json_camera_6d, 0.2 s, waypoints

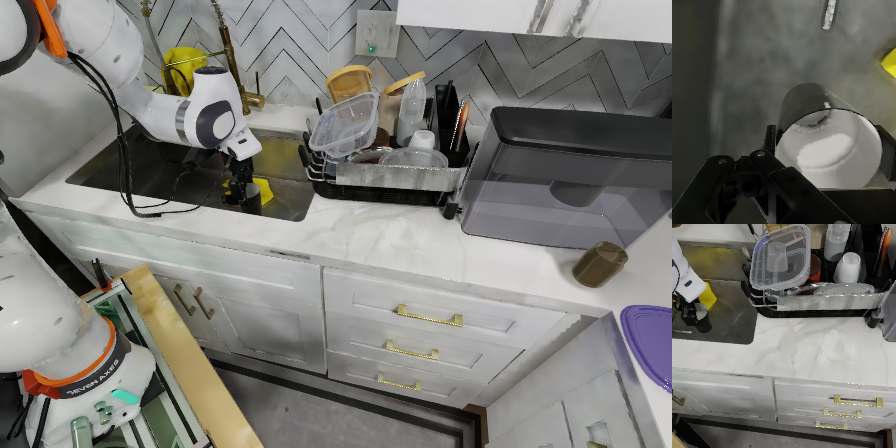R -251 -81 915, 1 69 72, 4 -72 69, 68. Camera 782, 0 -68 -73
{"arm": {"position": [-0.251, -0.081, 0.915], "rotation": [-0.999, -0.028, 0.035, 0.044, -0.724, 0.688], "gripper": 0.068}}

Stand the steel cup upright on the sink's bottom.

{"arm": {"position": [-0.246, -0.068, 0.962], "rotation": [-0.989, -0.106, 0.100, 0.146, -0.727, 0.670], "gripper": 0.027}}
